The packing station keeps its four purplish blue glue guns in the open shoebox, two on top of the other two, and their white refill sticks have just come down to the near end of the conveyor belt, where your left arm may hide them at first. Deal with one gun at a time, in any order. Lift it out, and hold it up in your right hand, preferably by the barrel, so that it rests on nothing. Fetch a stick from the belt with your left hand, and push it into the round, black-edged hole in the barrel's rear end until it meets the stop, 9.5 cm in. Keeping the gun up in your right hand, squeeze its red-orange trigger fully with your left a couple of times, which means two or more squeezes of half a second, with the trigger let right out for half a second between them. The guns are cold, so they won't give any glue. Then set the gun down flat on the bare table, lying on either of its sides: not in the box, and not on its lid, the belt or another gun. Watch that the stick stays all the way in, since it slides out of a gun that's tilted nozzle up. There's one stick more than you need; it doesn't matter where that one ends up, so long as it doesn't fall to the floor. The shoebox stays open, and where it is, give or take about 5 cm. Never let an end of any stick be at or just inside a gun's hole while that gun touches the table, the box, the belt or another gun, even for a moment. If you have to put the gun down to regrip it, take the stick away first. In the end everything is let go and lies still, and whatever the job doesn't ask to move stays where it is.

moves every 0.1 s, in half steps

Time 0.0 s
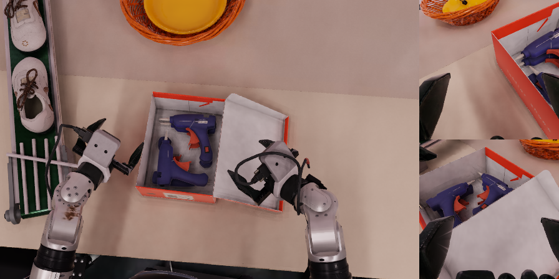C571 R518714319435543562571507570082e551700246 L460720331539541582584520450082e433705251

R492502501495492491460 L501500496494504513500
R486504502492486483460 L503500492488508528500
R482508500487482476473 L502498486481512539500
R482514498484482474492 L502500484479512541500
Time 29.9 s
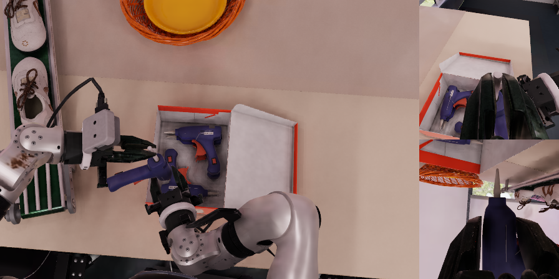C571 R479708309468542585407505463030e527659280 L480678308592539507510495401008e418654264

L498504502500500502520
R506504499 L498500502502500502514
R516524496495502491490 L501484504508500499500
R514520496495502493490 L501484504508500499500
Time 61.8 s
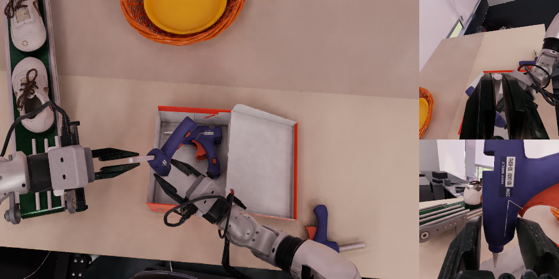C571 R479704310421492561561495579030e550691261 L477655298591533524514531406006e414650248

L502510498
L502508498
L502508498
L500508498
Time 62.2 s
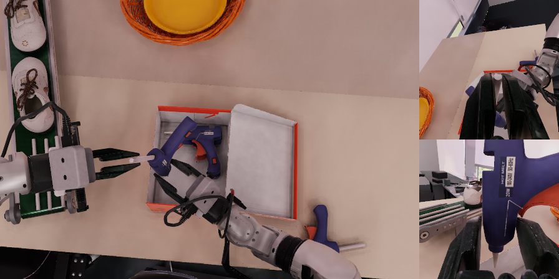C571 R479704310421492561561495579030e550691261 L477655298591533524514531406006e414650248

L502508498
L502506498
L500504498
L500504498
hold
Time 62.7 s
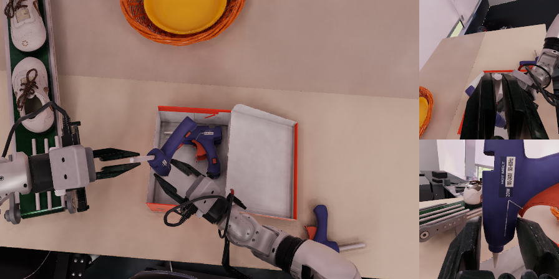C571 R479704310421492561561495579030e550691261 L477656298591533524514530406006e414650249

hold
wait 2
L497500510488502498496
L495496523479504497496
L493496535471504494495
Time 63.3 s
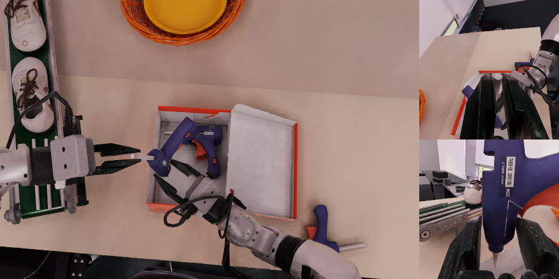C571 R479704310421492560561495579030e550691261 L477656300592534520513522403006e414651253

L489494542471502494495
L487496542471502496495
L487498542473500495495
L488502532481500496495
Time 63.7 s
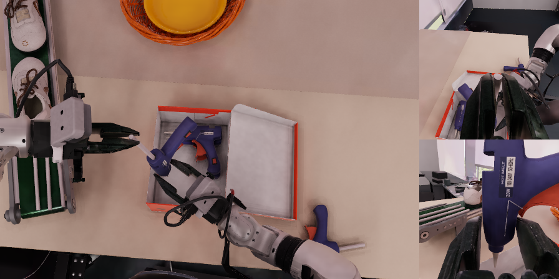C571 R479704310421492561561495579030e550691261 L476656306594533510510503401006e417652261

L491506523490498499495
L496514513
L499524510
L503538508504496501495
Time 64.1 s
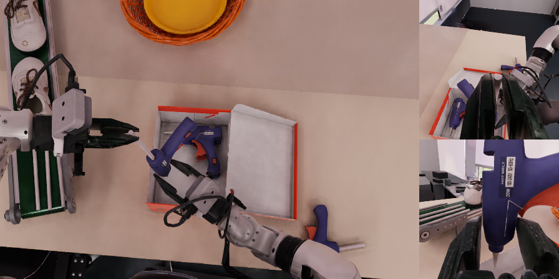C571 R479704310421492560561495579030e550691261 L476660308594533509510498401006e417653263

L505542505506496501495
L508546503506498499495
L508542503508498499495
L508528503506500499495
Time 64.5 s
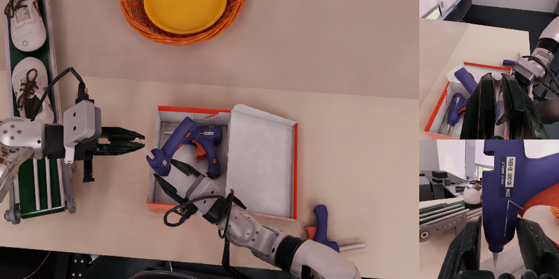C571 R479704310421493561561495579030e550691261 L477669308594533510511498401006e416655262

L506522503
R500496498 L506522503
R498494498 L506526503
R496488497503498506490 L506524503503500504495
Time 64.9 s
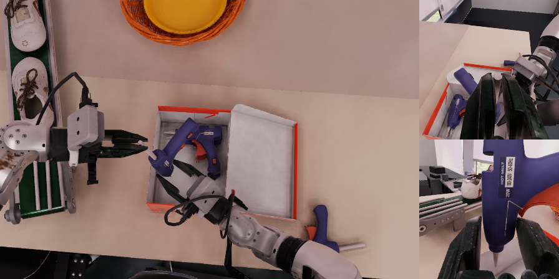C571 R480706311422496562562495578030e551691260 L478672308595531510510500401006e416656263

R496486497505498505490 L504524503501498506495
R494484497505496505490 L504528503499498508495
R494482497505496505490 L502528502499498508495
R494484497503496506490 L502532502497498508496
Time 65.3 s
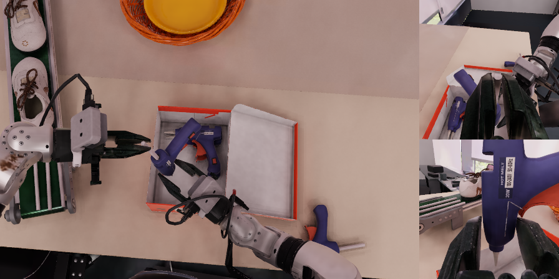C571 R480706311422494562562495578030e551691260 L479673308595531509509500400006e416657263

R494484497503498506490 L500536502497498508496
L499524504499496506495
R504514501497502494490 L499512506
R502512502 L499512504
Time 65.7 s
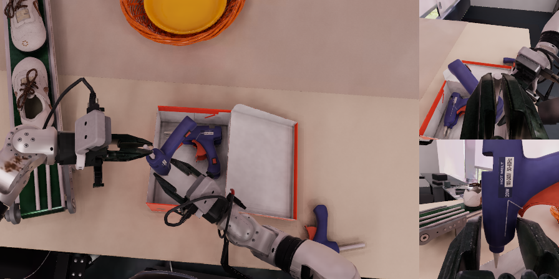C571 R479703310421491561561496579030e550691261 L479676308594532509510499400006e416657263

R502510500 L497510504
R502508500 L499510504
R502506500 L497508504
R502506500 L499508504
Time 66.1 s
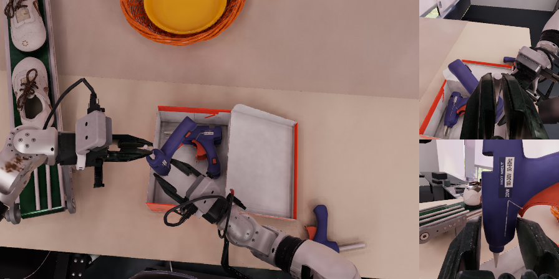C571 R479703310421492561561496579030e550691261 L479676308594533509510499400006e416657263

R502504500 L499506504
L499504504
L499502504
hold
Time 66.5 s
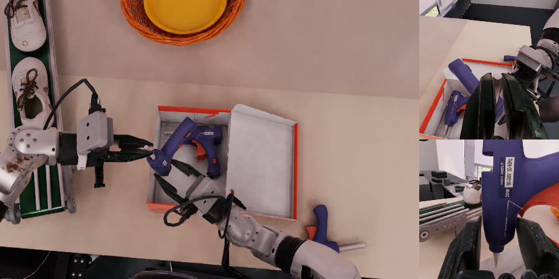C571 R479704310421493561561496579030e550691261 L479677308594534509510500400006e416657263

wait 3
L498500500500500500520
L498500500500500500520
L502494498501502496514
R502520502497500492490 L506480499505502493500
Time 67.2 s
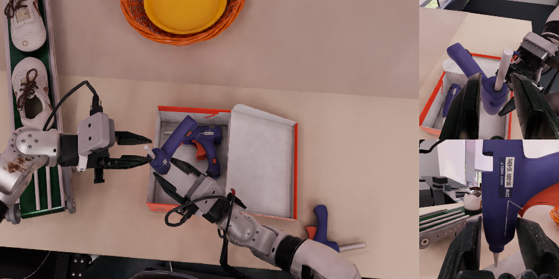C571 R479701310421489561561496579030e550691261 L478679308593537510511498401024e416657263

R502518502497500494490 L504482499505502493500
R502514500 L502488500
R500510500 L502490500
R500506498 L471486498
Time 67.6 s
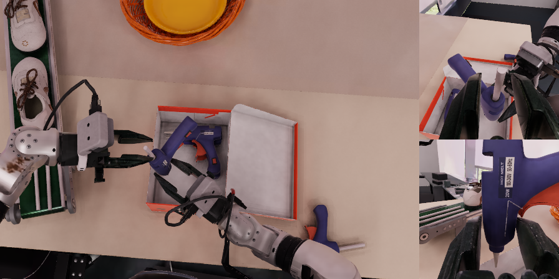C571 R479703310421491561561495579030e550691261 L478677308593534509510499401024e416657263

L443478493
R526490501510492497490 L453478496488506498500
R553476501519482493490 L483488496473512493500
R572464499527476492490 L522494499463516493500
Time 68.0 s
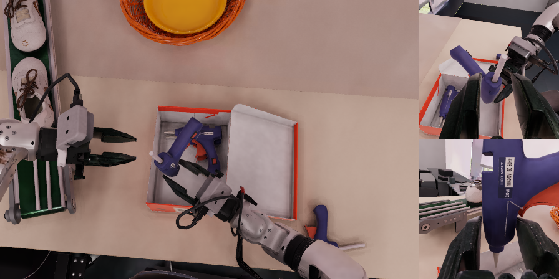C571 R484703310416491554554487583030e553689260 L473674307594533502505491401024e417657264

R572454499530474496490 L538496499463514493500
R570452495532476496490 L560496498463516493540
R570452495532478496490 L570496497463514495540
R550464497522486497490 L552500497473510497534
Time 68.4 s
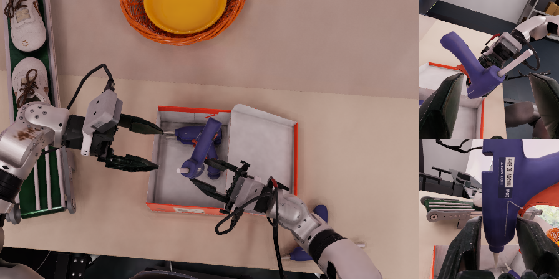C571 R495697307408488537539471587030e557685258 L484672306595527486494471405062e422659273

R548466498522488497490 L552500499474508499515
R550464493524488497490 L560498498473508497506
R548466498522490497490 L562496496475510497500
R546466496522492497490 L552496497475508497500
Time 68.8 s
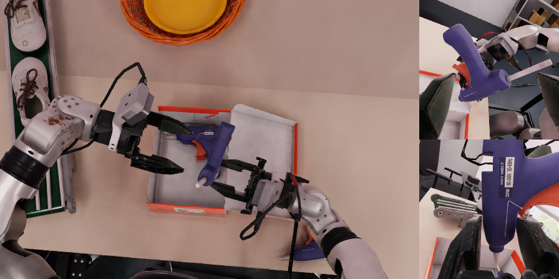C571 R502693305404487526529460587030e559683258 L493671305595522476488458410072e428660279

R544468494522492497490 L550496497478508499500
R544468494522492497490 L550496495480508499500
R536472497516496498490 L536496497484504500500
R532474500514498498490 L528498496486504500500
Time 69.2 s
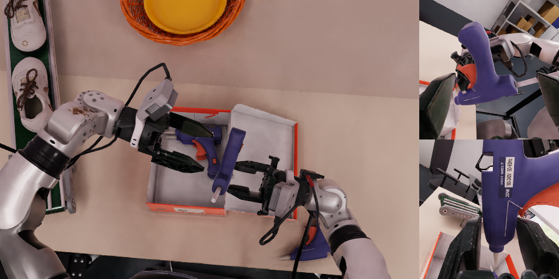C571 R507690302402488518522451584030e559682258 L501670305594518470483448416072e434660283

R530476498514498498490 L526498495488504500500
R526476499514498498490 L524500495488506500500
R524478501512500498490 L520500495490504499500
R522480501510500501490 L518500496492504499500
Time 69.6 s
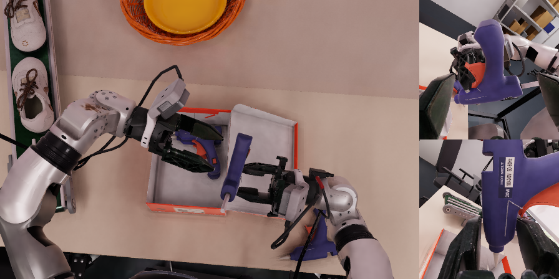C571 R510688300401489513517445582030e560681258 L505670304593515467481443420072e437661285

R523482503508500501490 L515498494492506499500
R523482503510502501490 L517500494492506501500
R519484504508502501490 L513498494492504501500e515510508
R515486506506504501490 L508498497e509510505
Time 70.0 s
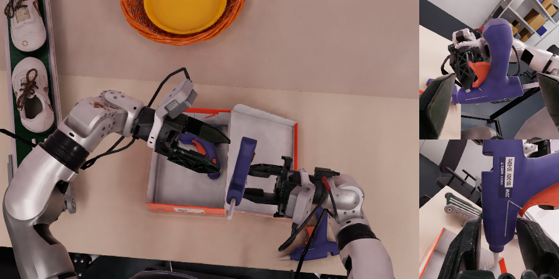C571 R512686299401489510514441580030e560681257 L507670303592512464478439424072e440662286

R513490508 L504498499
R511490509
R509490509 L502504498
R509492509 L502504498
